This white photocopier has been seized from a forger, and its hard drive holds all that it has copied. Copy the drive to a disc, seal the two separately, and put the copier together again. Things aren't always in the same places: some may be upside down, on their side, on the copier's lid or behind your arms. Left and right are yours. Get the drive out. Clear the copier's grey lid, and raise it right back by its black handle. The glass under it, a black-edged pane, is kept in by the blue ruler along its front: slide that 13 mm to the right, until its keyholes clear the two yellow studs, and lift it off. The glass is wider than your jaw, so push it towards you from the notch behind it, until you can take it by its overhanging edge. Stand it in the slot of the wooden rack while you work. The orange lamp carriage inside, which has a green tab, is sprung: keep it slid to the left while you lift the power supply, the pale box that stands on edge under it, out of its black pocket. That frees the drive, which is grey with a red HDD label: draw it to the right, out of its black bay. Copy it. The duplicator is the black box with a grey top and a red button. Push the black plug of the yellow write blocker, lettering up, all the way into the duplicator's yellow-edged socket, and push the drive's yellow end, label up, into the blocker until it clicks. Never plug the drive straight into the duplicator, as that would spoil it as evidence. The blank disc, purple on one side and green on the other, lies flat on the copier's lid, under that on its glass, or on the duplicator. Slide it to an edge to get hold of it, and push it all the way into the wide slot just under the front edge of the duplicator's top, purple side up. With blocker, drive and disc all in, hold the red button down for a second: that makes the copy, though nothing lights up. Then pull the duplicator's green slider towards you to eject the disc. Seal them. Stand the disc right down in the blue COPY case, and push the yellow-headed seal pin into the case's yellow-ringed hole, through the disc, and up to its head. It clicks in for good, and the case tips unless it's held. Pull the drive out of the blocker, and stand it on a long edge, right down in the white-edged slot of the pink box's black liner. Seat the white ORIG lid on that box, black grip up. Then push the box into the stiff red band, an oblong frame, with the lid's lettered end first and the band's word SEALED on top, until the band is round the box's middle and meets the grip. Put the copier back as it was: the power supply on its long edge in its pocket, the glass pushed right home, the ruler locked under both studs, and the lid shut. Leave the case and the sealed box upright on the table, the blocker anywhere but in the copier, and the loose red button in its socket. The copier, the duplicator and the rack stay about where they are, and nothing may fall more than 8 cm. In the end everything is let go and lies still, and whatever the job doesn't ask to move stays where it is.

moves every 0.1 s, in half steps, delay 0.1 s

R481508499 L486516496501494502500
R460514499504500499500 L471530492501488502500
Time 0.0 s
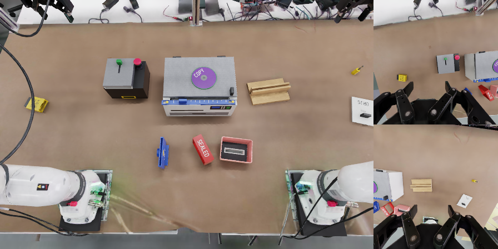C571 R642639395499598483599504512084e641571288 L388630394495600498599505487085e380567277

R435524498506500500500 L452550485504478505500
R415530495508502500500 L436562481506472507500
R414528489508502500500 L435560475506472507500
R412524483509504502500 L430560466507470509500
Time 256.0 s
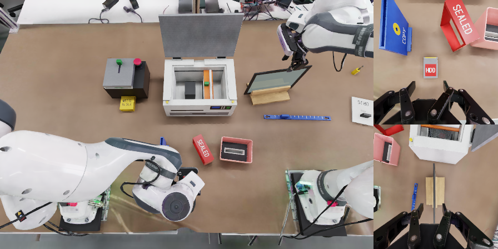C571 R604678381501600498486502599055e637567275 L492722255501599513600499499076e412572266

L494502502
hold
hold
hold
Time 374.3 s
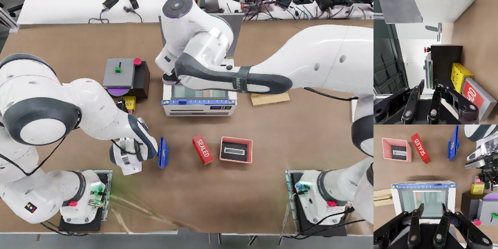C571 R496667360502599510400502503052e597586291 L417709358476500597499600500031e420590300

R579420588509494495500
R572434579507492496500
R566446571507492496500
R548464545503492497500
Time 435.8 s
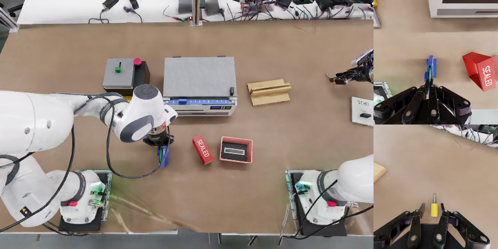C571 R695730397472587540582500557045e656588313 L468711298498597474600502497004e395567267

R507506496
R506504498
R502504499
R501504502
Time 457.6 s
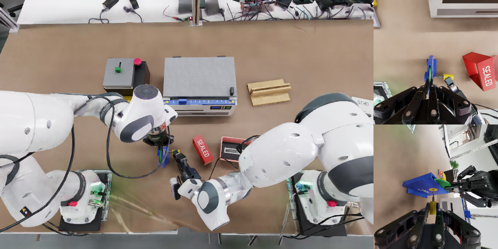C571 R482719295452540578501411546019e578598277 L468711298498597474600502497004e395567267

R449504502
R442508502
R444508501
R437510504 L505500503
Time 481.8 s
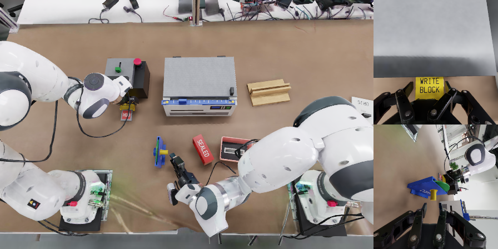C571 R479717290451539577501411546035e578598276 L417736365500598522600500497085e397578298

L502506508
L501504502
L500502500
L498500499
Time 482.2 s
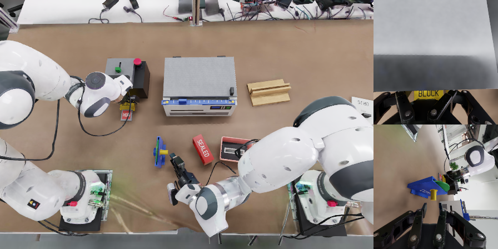C571 R479717290451539577501411546035e578598276 L417736366500598522600501497085e398578299

hold
L498498499
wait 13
L499496498500500500460
L499496498500500500460
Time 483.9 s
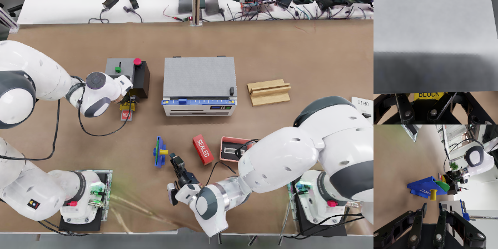C571 R479717290451539577501411546035e578598276 L417737366500598522600501497085e398578299

L499496498500500500460
L499498498500500500460
L502498499500500500460
L502498499500500500460
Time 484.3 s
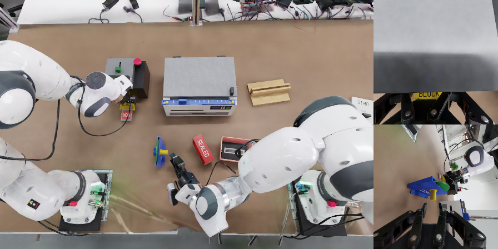C571 R479717290450539577501411546035e578598276 L417737366499598522600501497072e398578299

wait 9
L499496490
L501494481
L500492471
L500490463
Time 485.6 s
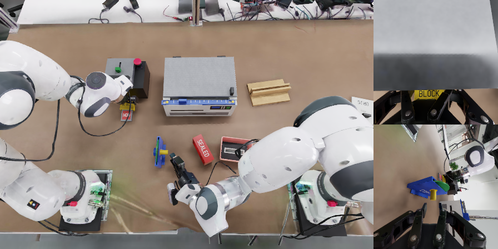C571 R479717290451539578501411546035e578598276 L417736365499598521600502497072e398578298

L499488459
L499486459
L500484463
L499484469
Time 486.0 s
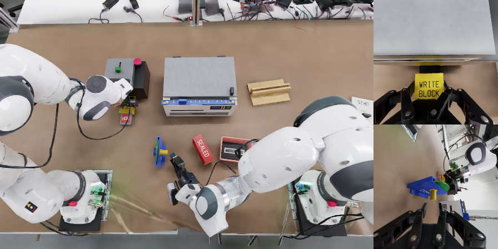C571 R479717290451539578501411546035e578598276 L417736360498598520600503497072e399577295

L497484474
L495488476
L494490479
L496492478
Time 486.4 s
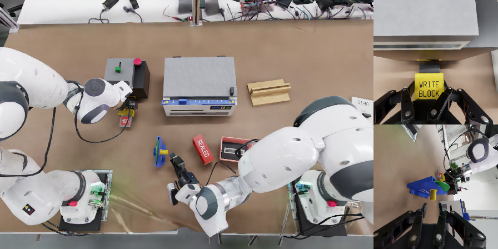C571 R479717290451539578501411546035e578598276 L417734356498598521600503497072e399575292

L497494482
L497494488
L496496495
L496496499
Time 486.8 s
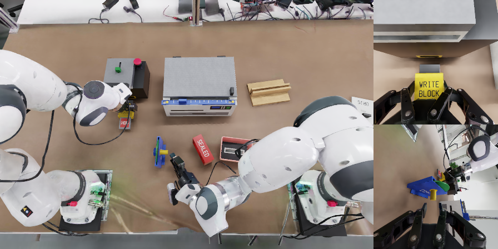C571 R479717290451539578501411546035e578598276 L417734354498598520600503497072e399574290

L496496501
L496496501
L498496499
L498498499
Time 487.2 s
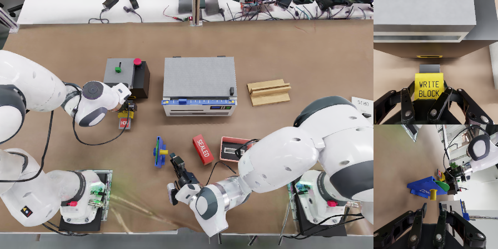C571 R479717290451539578501411546035e578598276 L417733354499598521600502498072e399574290

hold
hold
hold
hold
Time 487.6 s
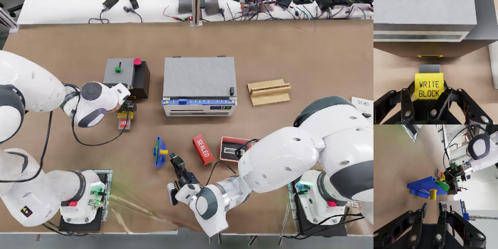C571 R479717290451539578501411546035e578598276 L416733354499598522600501498072e398574290

R504482505501500498500 L506482498498506501490
R507466510501500496500 L509464495496510499490
R510436522502500491500 L514444490493514498490
R515416529501500489500 L511426488491518496490
R519396538500500485500 L511408488490522494490
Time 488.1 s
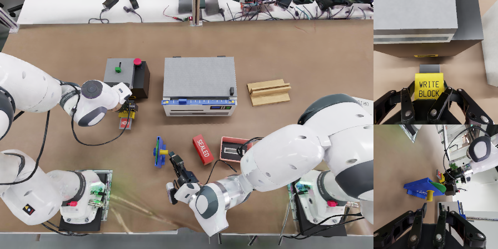C571 R478713291450539577498410544035e580595276 L420730353501598520600500493072e394572286

R522384540500500485500 L513396480488526495490
R520382534503500482500 L531386468486532494490
R518384526505500482500 L549378461485536490490
R513396517505500482500 L573376458484540486490
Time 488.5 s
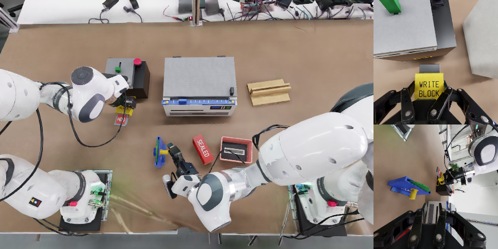C571 R478696298452541577491410542035e590585275 L422715351505599514598498481072e385567273

R510408512506500484500 L594376459483544484490
R510432512504500486500 L602394463485542484490
R508452514501502489500 L603412469485538484490
R509468516500502492500 L599430474485534484490
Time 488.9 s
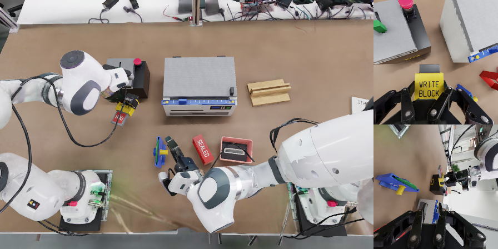C571 R479682300453540578483409537035e598579272 L432698345512599506592491462072e377565258

R508482512498504494500 L576454482486524487490
R508486512496504495500 L581460483487524485490
R507486510496504495500 L588460481487526483490
R507484510497504497500 L599456476486530481490
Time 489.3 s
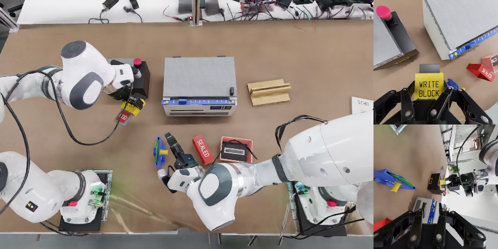C571 R479678303453540579479408535035e601577272 L441690341517599500586485451072e375565255

R506484507495504497500 L586462482487524485490
R505488503496504499500 L592466480487524485490
R504494501496504499500 L597470476487526483490
R506496498496506499500 L609472473486530481490
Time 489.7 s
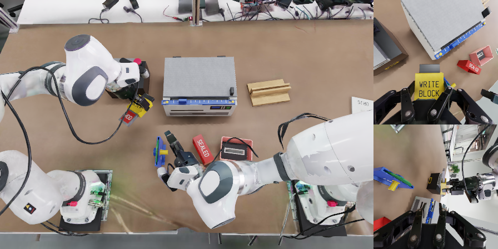C571 R479677304453540579478408534035e602577272 L451685337522597495579479442072e375565255

R506498498494506500500 L594480479487524483490
R504498499494506500500 L600490480489526482490
R501496498 L606496478489528482490
R499496498 L611500475488528480490
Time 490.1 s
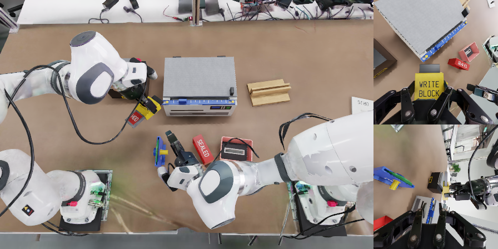C571 R480677304455542579478409536035e602576271 L461681333528596489570473434072e376565257

R498496499 L615506473488528480490
R496498499 L611512475488526480490
R496500499 L602516477489524482490
R496502499 L593518484491520484490
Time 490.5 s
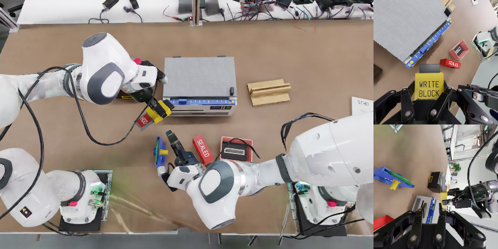C571 R480676304456542579479409537035e603576271 L472681328533593483559466427072e379565260

R496502499 L584518489492516486490
R496502499 L577516493494512487490
R496502499 L571514494494510487490
R498504499 L563512496495508489490
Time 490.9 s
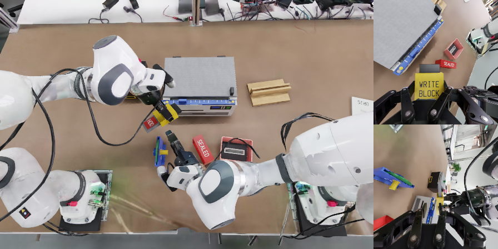C571 R480676304456542579479409537035e603576271 L478683325535591479552463423072e383565263

R498504499 L560512498495508489490
R498504499 L558512500495508489490
R498504501 L560514500495506489490
R498504501 L560516500495506489490
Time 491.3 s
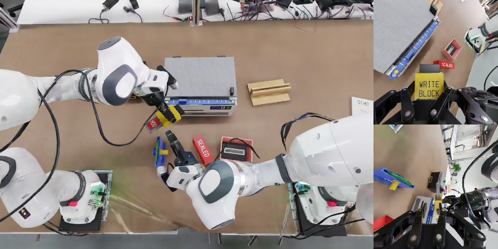C571 R480676304455542579479409537035e603576271 L481683325536591478549462422072e385565265

R498504501 L558514498495506491490
R498504501 L552512500495504491490
R498504501 L548510501495504491490
R499504502 L545508504495502491490
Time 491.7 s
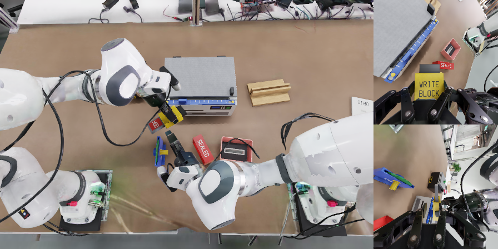C571 R480676303455542579479409537035e603576271 L483684324536590477547461421072e387565266

R499504502 L542508503495502491490
R498504501 L542508503496502493490
R498504501 L537510504496502495490
L526510503
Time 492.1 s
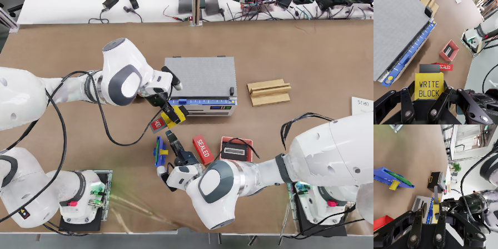C571 R480676304456542579479409537035e602576271 L486684324538589476545459421072e388566267

L514508504
L503504503
L496498501
L492494500
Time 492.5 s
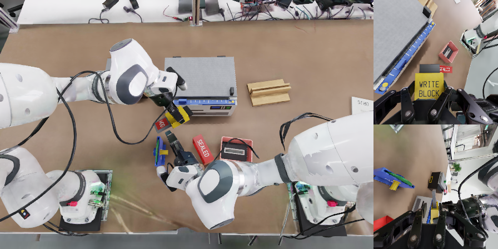C571 R480676304456543579479410537035e602576271 L489686325539589475545458421072e391567269

L491492498
L493492498
L495492495
L494492493
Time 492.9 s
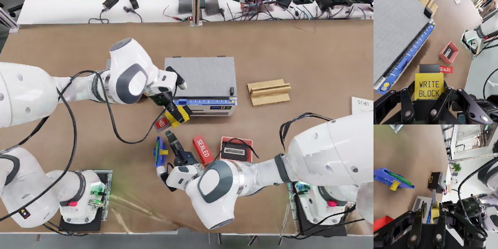C571 R480676304456543579479410537035e602576271 L489686325539589475545458421072e391567269

L494494493
L494496493
L492500494
L492502494
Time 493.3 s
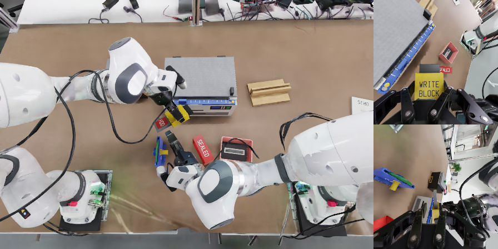C571 R480676304456543579479410537035e602576271 L489685325540588476545458421072e391566269

L492504494
L495502495
hold
hold
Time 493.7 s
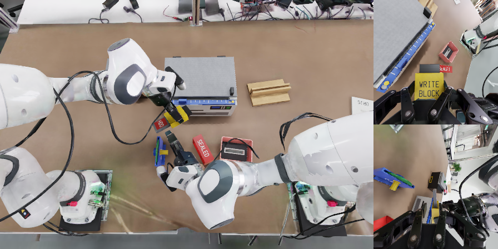C571 R480676304456543579479410537035e602576271 L488685324539589475545458421072e390566268

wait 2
R493500510503496497500
R483504519505494495500
R475508530504494493500
R466512535505492495500
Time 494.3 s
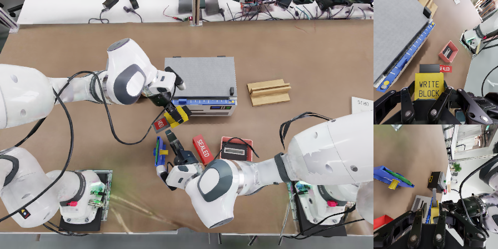C571 R480676305456542579477409536035e602576272 L488685324539589475545458421072e390566268

R462520536501494496500
R464526535499494498500
R470522525
R471520521498494501500
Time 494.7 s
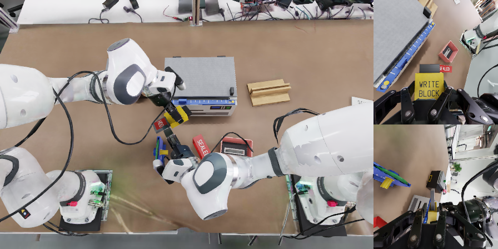C571 R477678310457542580475409534035e599578274 L488685324539589475545458421072e390566268

R474516518498494501500
R476514517498494501500
R478512517498494501500
R478512519498494501500
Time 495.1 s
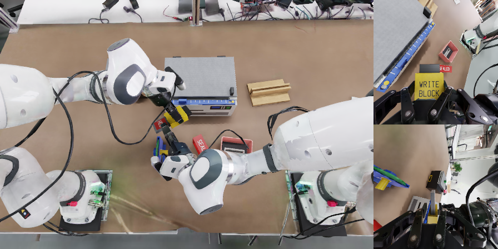C571 R475680313457542580475409534035e597580276 L488685324539589475545458421072e390566268

R478512519498494501500
R478514519498494501500
R480512516498494501500
R482510511498494501500
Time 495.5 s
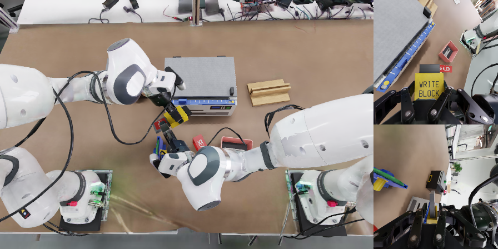C571 R473681315457542580475409534035e596581277 L488685324539589475545458421072e390566268

R485508506498494501500
R488506503498494501500
R488504503498494501500
R491504505
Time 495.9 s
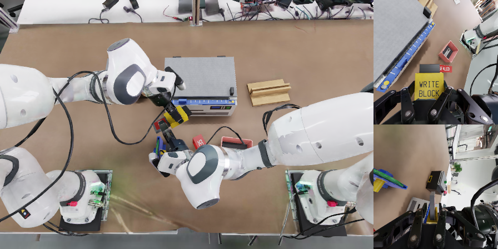C571 R472681316456542579474410534035e595582278 L488685324539589475545458421072e390566268

R494504502
R498502499
R499502496
R498500494
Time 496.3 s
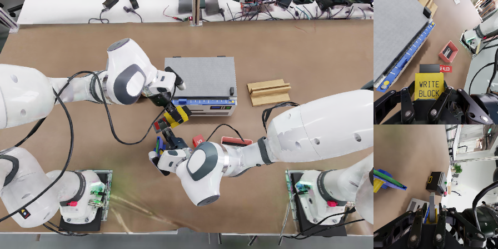C571 R472682317455543578474410534035e595582279 L488685324539589475545458421072e390566268

hold
hold
hold
hold
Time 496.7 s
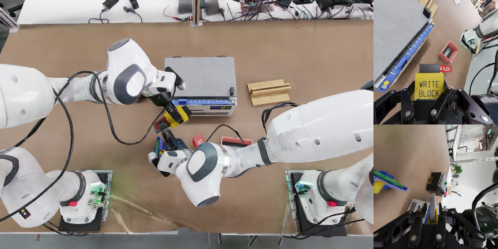C571 R471682316455543578474410534035e595582279 L488685324539589475545458421072e390566268

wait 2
R502500501502500499464
R502500501502500499464
R502498501502500499466
R502498501500500500482
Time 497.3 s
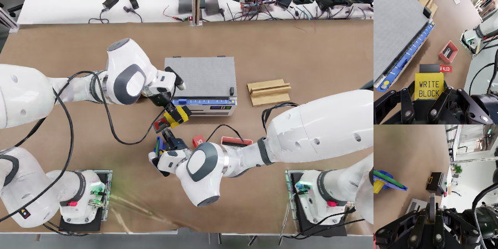C571 R471682316455543578474410534015e595582279 L488685324539589475545458421072e390566268

R502498499501500502487
R502498499501500502487
R502498499501500502487
hold
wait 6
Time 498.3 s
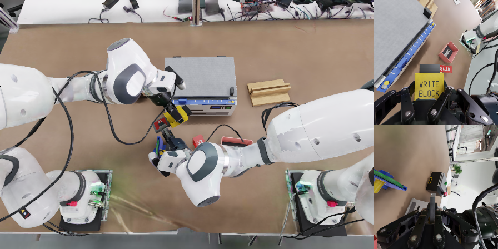C571 R471682316454542578474410534012e595582279 L488685324539589475545458421072e390566268

hold
R490500493 L512502507
R479500485 L525500514
R467502480 L535500521
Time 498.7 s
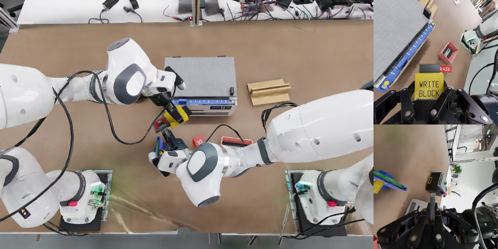C571 R471682316454542578474409534012e595582279 L488685324539588475545458421072e390566268

R455504473 L545502527
R452504470 L545502527
R443502462 L552500529
R435500456 L557494532499494496490
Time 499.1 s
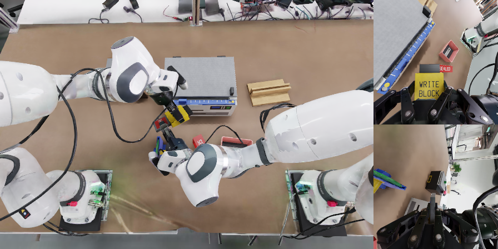C571 R472683317456541580475409533012e594583279 L489686325537589474544459420072e392567270

R430496451 L562490534500494494490
R427492448498494499490 L566486535500492494490
R423492443496492499490 L571484538502492493490
R418490438496490499490 L576482541502492491490
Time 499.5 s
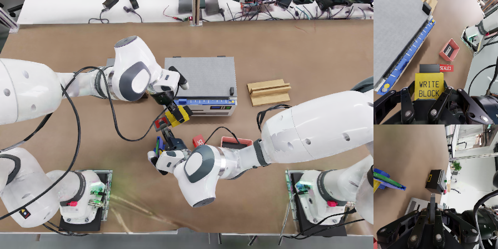C571 R471684318458541581476409534012e593584280 L489687326535590473543459420072e393567271

R413490435496488499490 L581482543502490491490
R412490433496486499490 L583480545504488491490
R412490432496484499490 L583478545504488491490
R412488432496484499490 L583478543505488488490
